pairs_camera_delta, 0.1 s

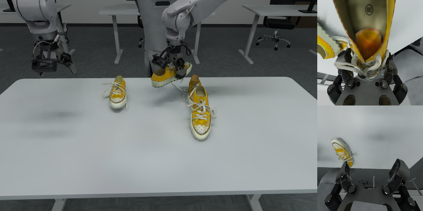R -390 -118 750, -1 79 61, -100 3 -6, 119. L 70 -152 914, 0 80 60, -66 -45 61, 90. Camera 559, 1 -80 -60

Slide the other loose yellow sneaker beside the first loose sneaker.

R: position x=+0 y=+0 z=+0 rotation rx=+0.0 ry=-0.1 rz=+0.1 grip=+1 | L: position x=-55 y=+14 z=+29 rotation rx=+0.5 ry=-7.9 rz=-6.1 grip=-39
